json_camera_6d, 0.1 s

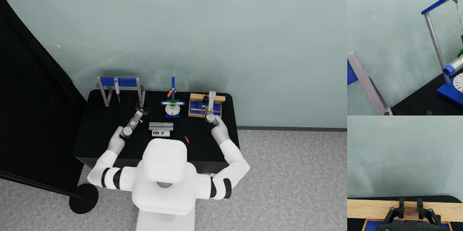R 252 -140 1401, 9 -71 70, 99 10 -4, 24. L -217 -67 1422, 38 -75 54, 84 52 13, 69. Camera 1333, 1 -49 -87
{"right": {"position": [0.252, -0.140, 1.401], "rotation": [0.041, -0.699, -0.714, 0.995, 0.095, -0.036], "gripper": 0.024}, "left": {"position": [-0.217, -0.067, 1.422], "rotation": [0.378, -0.406, -0.832, 0.843, 0.523, 0.128], "gripper": 0.069}}

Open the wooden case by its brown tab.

{"right": {"position": [0.256, -0.169, 1.414], "rotation": [0.039, -0.705, -0.708, 0.994, 0.097, -0.041], "gripper": 0.020}, "left": {"position": [-0.217, -0.067, 1.422], "rotation": [0.378, -0.406, -0.832, 0.843, 0.523, 0.128], "gripper": 0.069}}
